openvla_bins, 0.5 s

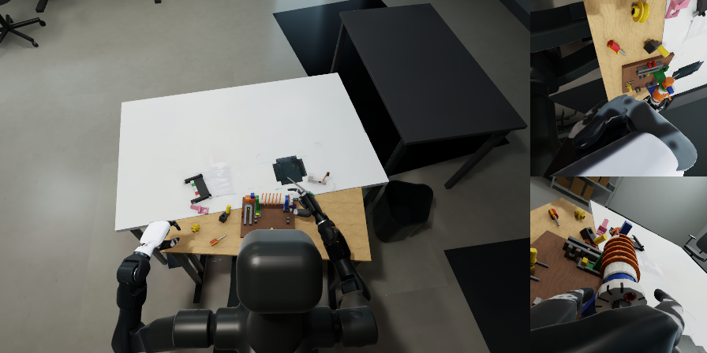R 101 100 1318, -96 -2 28, 3 -100 3, 65, tips -23 93 167, -25 177 179, -27 98 112, -47 103 114, -64 103 107. L -315 210 1135, 72 22 66, 5 -96 26, 25, tips 47 110 158, 49 160 162, 42 111 103, 62 113 95, 77 117 89. Camera 1272, 0 -52 -85

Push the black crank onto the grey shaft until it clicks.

132 123 98 133 141 101 157 128 128 128 128 125 129 128 128 128 128 128 128 128 128 128 128 128 128 128 128 128 106 128 128 128 128 128 128 128 128 128 128 128 128 128 128 128
